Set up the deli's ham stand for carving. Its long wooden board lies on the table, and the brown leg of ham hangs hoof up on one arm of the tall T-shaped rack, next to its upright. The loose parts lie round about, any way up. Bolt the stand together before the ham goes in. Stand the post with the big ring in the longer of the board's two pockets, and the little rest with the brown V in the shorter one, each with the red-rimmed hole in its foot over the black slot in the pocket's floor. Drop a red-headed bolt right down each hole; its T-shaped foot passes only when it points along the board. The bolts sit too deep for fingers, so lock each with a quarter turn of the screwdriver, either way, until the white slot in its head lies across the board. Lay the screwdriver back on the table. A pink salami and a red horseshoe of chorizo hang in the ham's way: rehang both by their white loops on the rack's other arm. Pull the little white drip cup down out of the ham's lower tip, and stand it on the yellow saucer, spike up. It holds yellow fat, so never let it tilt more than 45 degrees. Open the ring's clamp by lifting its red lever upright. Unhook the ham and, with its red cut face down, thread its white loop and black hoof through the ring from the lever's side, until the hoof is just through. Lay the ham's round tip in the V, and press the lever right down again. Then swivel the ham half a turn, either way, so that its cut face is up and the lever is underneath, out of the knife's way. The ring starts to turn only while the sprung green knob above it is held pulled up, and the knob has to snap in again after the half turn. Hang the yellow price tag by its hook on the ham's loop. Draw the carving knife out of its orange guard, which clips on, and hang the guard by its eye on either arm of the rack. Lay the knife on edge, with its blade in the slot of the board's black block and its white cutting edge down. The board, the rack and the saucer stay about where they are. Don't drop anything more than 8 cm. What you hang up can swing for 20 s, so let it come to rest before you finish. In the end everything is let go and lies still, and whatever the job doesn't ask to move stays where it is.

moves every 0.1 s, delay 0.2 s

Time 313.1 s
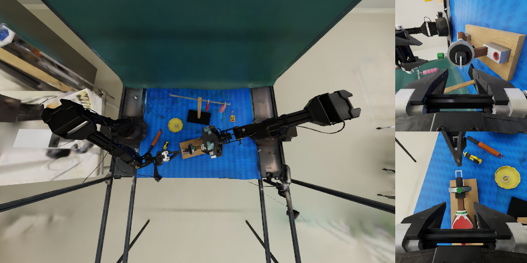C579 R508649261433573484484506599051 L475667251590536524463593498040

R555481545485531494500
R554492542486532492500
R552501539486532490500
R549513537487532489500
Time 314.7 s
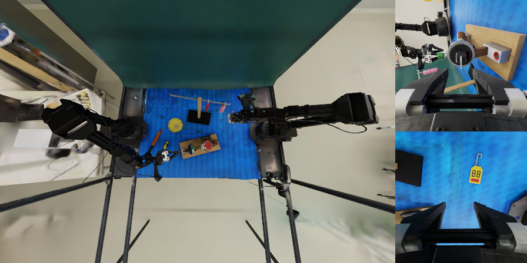C579 R562676304492597521600507504051 L475667251590536525463593498040

R515533507500504494500
R512519504500502496500
R510511502500501497500
R509507502500501497500
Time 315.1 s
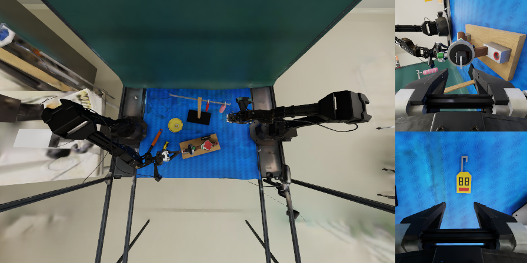C579 R565688306498598521600502498051 L475667251590536525463593498040

R508506503500501497500
R509505503500501497500
R509505502500501497500
R506503501
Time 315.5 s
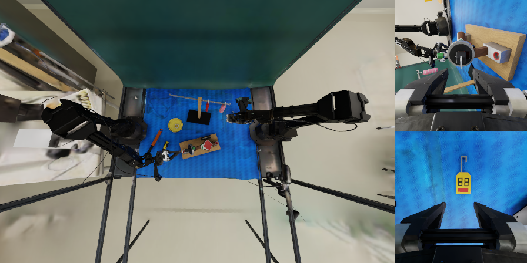C579 R565689307499598521600502497051 L475667251590536525463593498040

R504502501
R503501501
hold
hold
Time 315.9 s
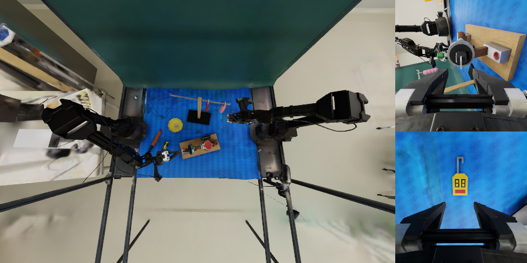C579 R567689307500598521600501497051 L475667251590536525463593498040

hold
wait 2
R499509503501500499500
R499516505502501499500
R499516505
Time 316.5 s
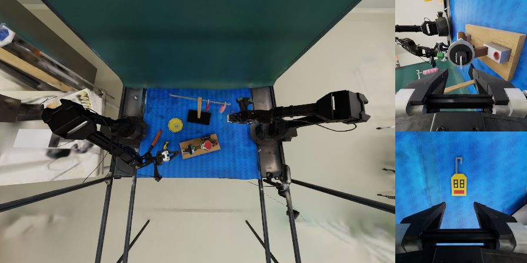C579 R567690307501598521600499497051 L475667251590536525463593498040

R499514504
R499513504
R500512503
R500510502501501500500
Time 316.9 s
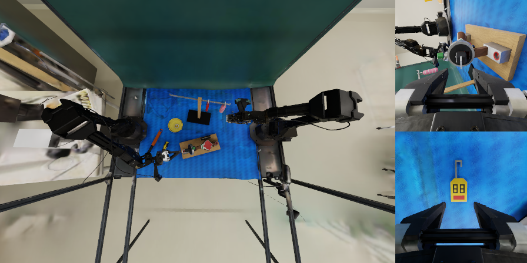C579 R567696309502597523600498497051 L475667251590536524463593498040

R500509502
R500508501
R500508501
R500507501
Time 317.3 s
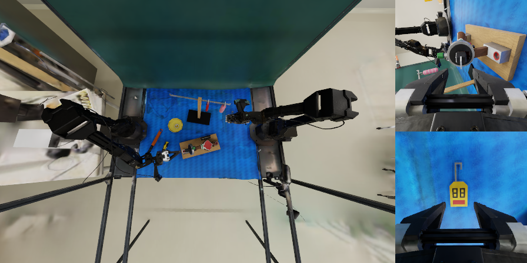C579 R567699310503597524600498496051 L475667251590536524463593498040

R500505501
R500502500
hold
hold
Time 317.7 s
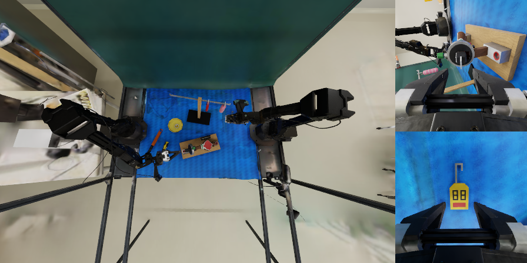C579 R567701310503597524600498496051 L475667251590536524463593498040

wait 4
R501501499500501500470
R501501499500500500470
R501500500500500500481
R501500500500500500488
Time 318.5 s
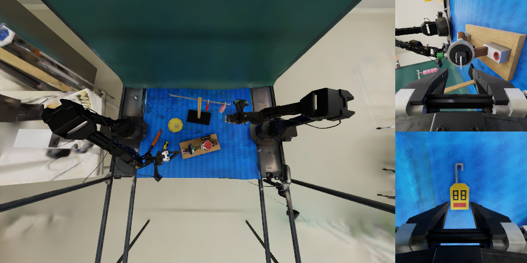C579 R566701310502597524600499496033 L475667251590536524463593498040

R501500500500500500488
R501500500500500500488
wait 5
R499488499 L502492500493497497487
R499476499 L505484501486494494487
R494455498502498501490 L508474502477490491493
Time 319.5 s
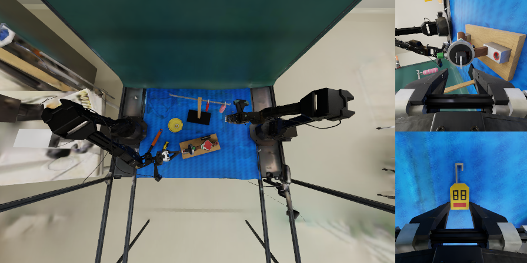C579 R567700310503597524600498495033 L475666251590536525464593496035

R487438498504496502490 L511467504472487489500
R485427495508491502490 L512464505470486488500
R485424493511486502490 L512464506469486487500
R486422494516483502490 L511464508469487487500
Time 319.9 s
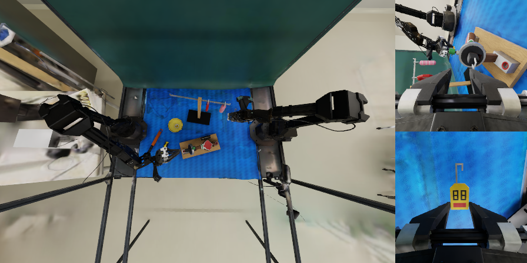C579 R567683310503596528600497498033 L477657252591533527478590463028

R487420496518482502490 L511464509468487487500
R484419497521482502490 L511464510468487487500
R481419498523482501490 L512465511469487487500
R473421495524483501490 L511466511469488487500
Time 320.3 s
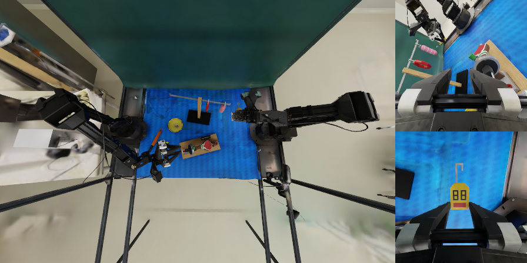C579 R565658308496589546598495518033 L481645255591529530500571429028

R467422493524485502490 L511465512469488487500
R458429486525487502490 L511465513469489487500
R452434481525489502490 L512466513469489487500
R446445472524490501490 L512467514469489486500
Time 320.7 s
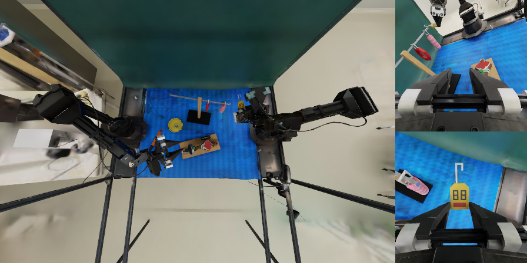C579 R556633307486572568594487533033 L484634260590527533522537410028

R443451466524490502490 L512467514469490486500
R440463460522490503490 L512467516470490486500
R439471455521490504490 L513467517470490486500
R439484453520489504490 L511472514476492488500
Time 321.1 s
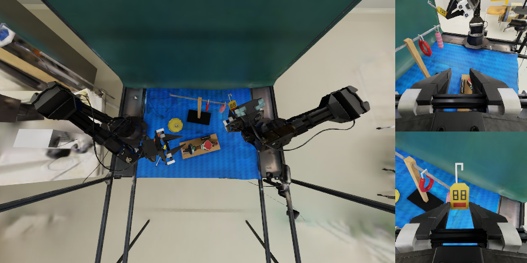C579 R537619296478550584589475538033 L487624265590526536538495408028

R440491452519488505490 L509477511481494490500
R441500454517486505490 L506486505490497494500
R441506457516483506490 L505492501497500497500
R451505470511482506490 L504496498
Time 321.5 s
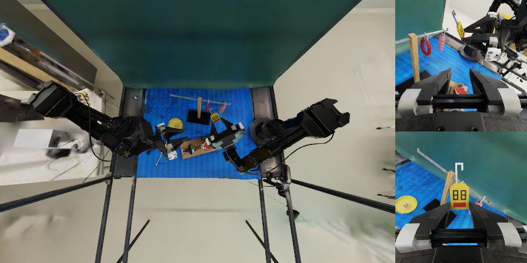C579 R517620281467529590584466542033 L489617270589524538544467417028

R461502480507482506490 L503496498
R478494490502488507490 L503496499
R491492495501494505490 L503496499
R497490497500498504490 L503496499
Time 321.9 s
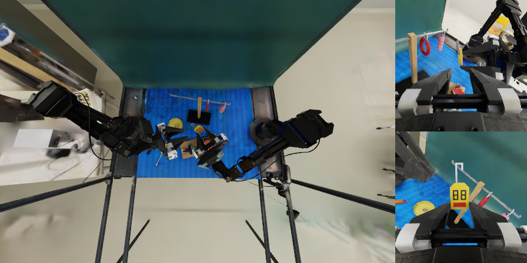C579 R503625274449519584575463554033 L490617270590524537544466417028

R499489498500499504490 L502498500
R499490498500499504490
R499489498499499504490
R500490499499499503490
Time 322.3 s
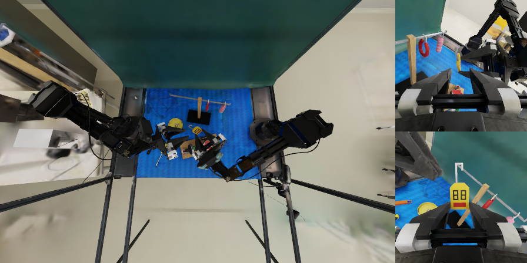C579 R502625273448518583575463555033 L490616270590523537543466416028

R500492500
R501492500
R501493500
R500495499
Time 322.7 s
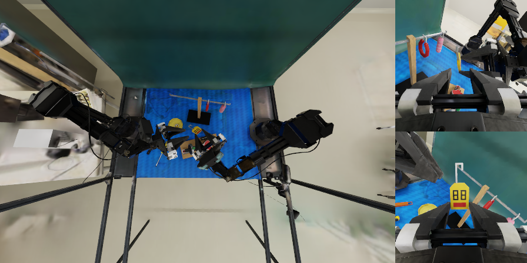C579 R502624273447517583575464555033 L490616270590523537543466416028

R500497499
hold
hold
hold
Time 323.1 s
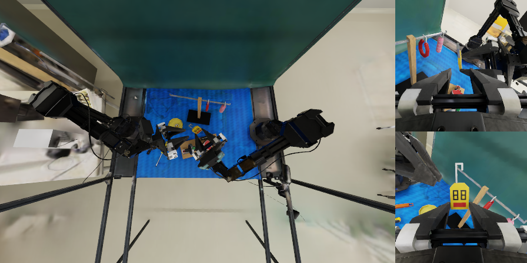C579 R502622273447517583575465556033 L490616270590523537543466416028

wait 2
L507503503498498499500
L513506505496497498500
L513505507496497498500
L512503507498498499500
L511502505
L509502505
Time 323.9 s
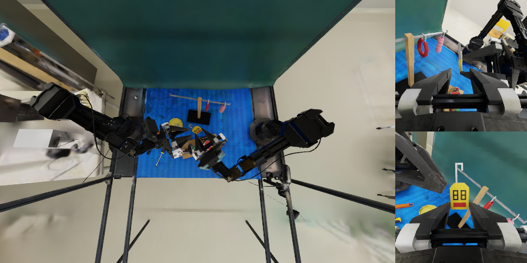C579 R502622273447517583575465556033 L495618272589523539545463418028

L508502504
L508501504
L506501503
L506500503499499499492
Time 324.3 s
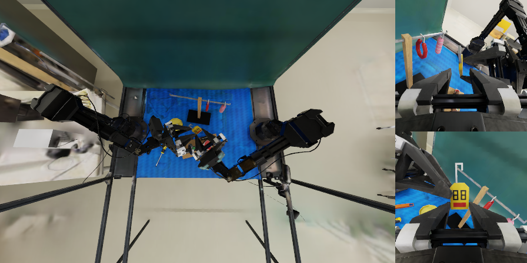C579 R502622273447517583575465556033 L498619273589523539545464418028

L506500503498499499492
L504499503499500499495
L502499502
hold
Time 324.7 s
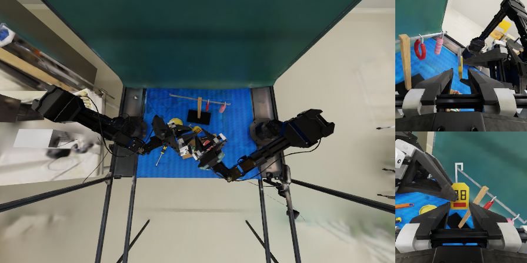C579 R502622273447517583575465556033 L500619274589523539545463419021

hold
hold
hold
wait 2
L499499500499499500479
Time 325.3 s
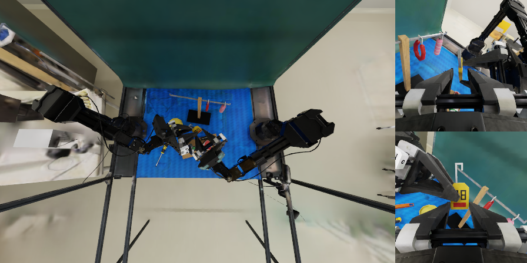C579 R502622273447517583575465556033 L500619274589523539545463419021

L499499500499499500479
L500499500499500500491
L500500500500500500495
L499500500500500500495
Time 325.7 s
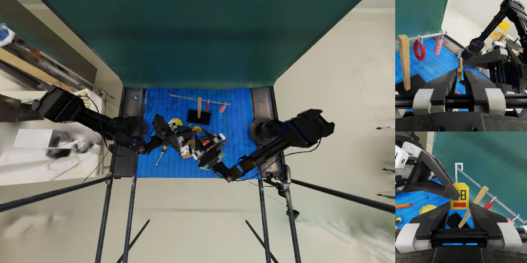C579 R502622273447517583575465556033 L500619274589523539545462419005

L499500500500500500495
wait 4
R500500500500500500517
R500500500500500500517
R500500500500500500513
hold
